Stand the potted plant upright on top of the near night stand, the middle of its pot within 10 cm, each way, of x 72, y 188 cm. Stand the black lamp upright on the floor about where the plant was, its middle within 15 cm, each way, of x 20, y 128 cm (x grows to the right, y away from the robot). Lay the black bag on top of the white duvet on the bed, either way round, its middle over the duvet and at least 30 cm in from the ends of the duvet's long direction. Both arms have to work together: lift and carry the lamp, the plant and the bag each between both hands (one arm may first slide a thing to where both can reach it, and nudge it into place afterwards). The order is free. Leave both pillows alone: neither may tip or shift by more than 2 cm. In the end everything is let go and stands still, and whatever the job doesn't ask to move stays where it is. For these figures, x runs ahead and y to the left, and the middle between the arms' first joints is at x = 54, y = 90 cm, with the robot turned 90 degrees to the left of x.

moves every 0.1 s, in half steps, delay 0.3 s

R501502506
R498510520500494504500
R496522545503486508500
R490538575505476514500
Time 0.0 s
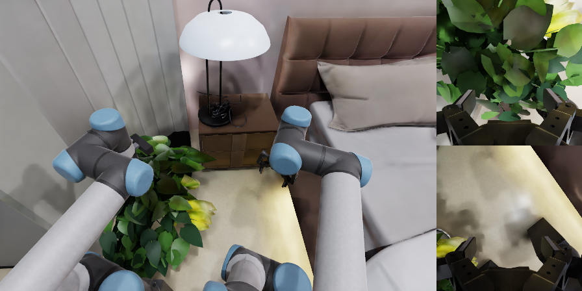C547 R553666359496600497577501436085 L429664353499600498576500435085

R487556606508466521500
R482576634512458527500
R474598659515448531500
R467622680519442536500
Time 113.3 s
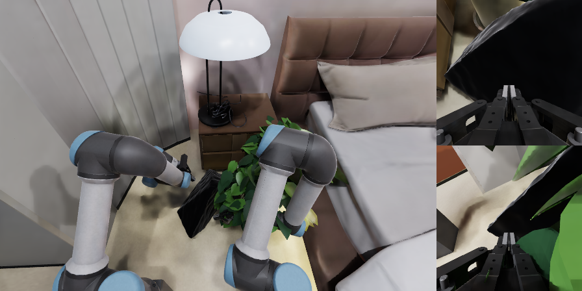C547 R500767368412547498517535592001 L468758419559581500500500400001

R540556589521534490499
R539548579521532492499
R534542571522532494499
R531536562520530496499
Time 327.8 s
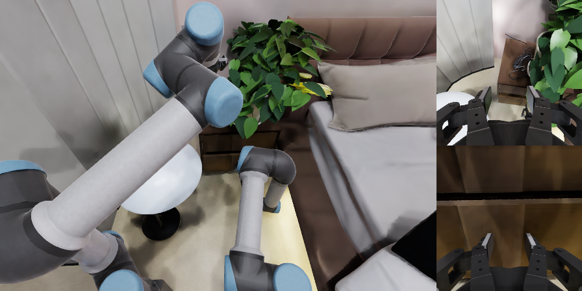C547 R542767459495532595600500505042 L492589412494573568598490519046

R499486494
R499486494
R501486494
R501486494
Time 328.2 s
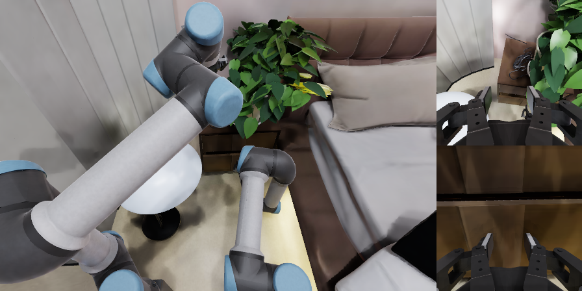C547 R542767459495532595600500505042 L492589412494573568598490519046

R502486496
R500486496
R500488496
R499488494
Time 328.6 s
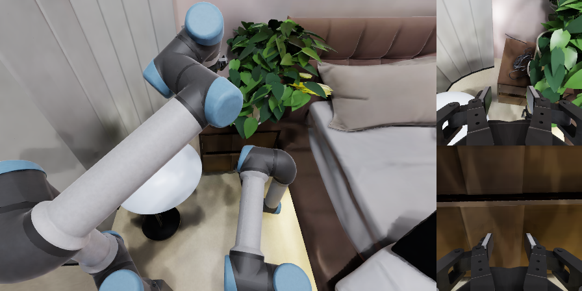C547 R542766458495532595600500505042 L492589412494573568598490519046

R499488494
R499486494
R499486494
R499486494
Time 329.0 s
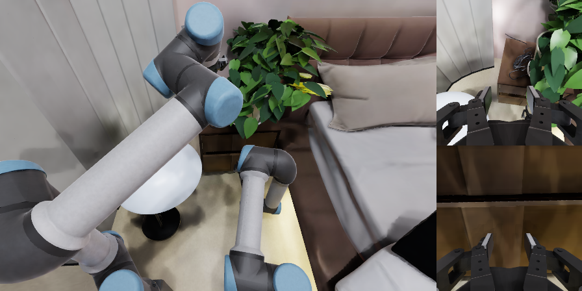C547 R542765457495532595600500505042 L492589412494573568598490519046

R501486494
R501486494
R502486496
R500486496
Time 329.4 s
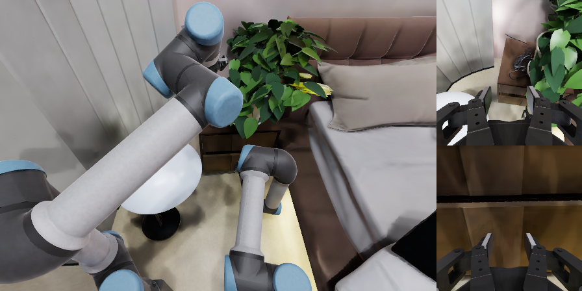C547 R542765456495532595600500505042 L492589412494573568598490519046

R500488496
R499488494
R499488494
R499486494
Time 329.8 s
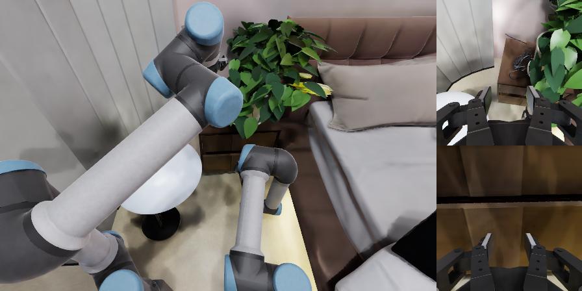C547 R542764455495532595600500505042 L492589412494573568598490519046

R499486494
R499486494
R500488496
R500490498
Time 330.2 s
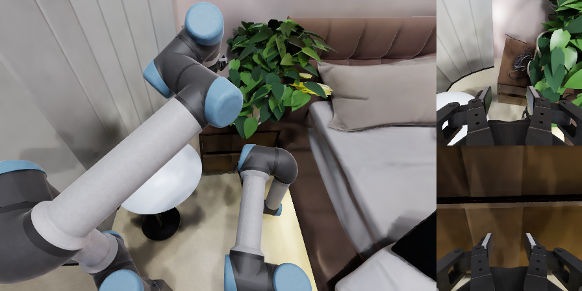C547 R542764454495532595600500505042 L492589412494573568598490519046

R500490500
R500490500
R500492500
R500494500
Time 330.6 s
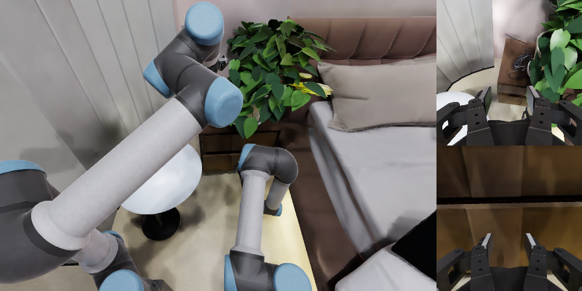C547 R542763454495532595600500505042 L492589412494573568598490519046

hold
hold
hold
hold
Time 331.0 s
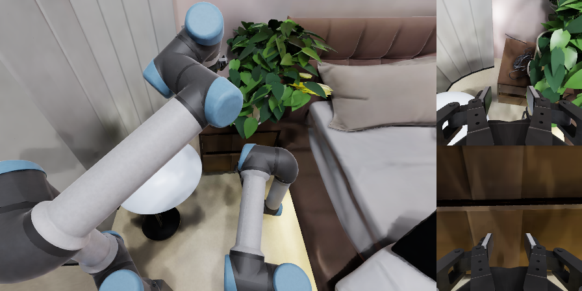C547 R542762454495531595600500505042 L492589412494573568598490519046

hold
R501510510
R500518518
R500524524
R499530530
R497532530
R495530531
